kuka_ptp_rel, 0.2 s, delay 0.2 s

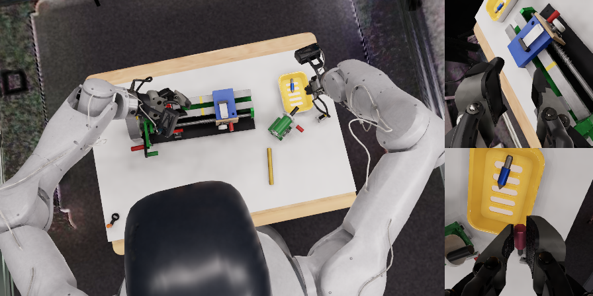R joints 23 -50 -75 -75 39 -8 18, 469 -396 102, 27 13 -95, 23 -97 -7, 11. L joints 18 -63 -3 -63 106 -30 46, 453 -7 213, -9 -84 -53, -63 46 -62, 24. Camera 155 -49 1361, 14 -3 -99, -20 -98 0

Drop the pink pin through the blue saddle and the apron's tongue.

R: PTP_REL {A1 2.83, A2 4.73, A3 -1.67, A4 -5.64, A5 -6.72, A6 -0.11, A7 -8.65}
R: GRIP(0.0)
